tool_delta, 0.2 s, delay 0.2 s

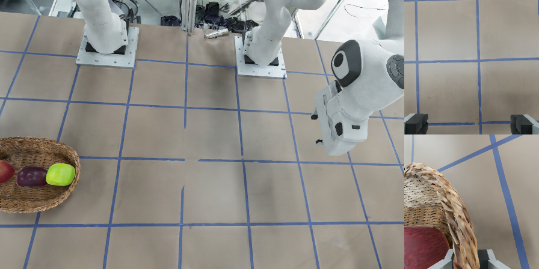R -657 773 173, 37 90 -23, -90 41 13, 10. L 430 580 288, 0 100 1, -2 1 -100, 77. Camera 847, 11 91 40, 99 -12 0

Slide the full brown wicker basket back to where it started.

R513522504504500497490 L500500500500500500501
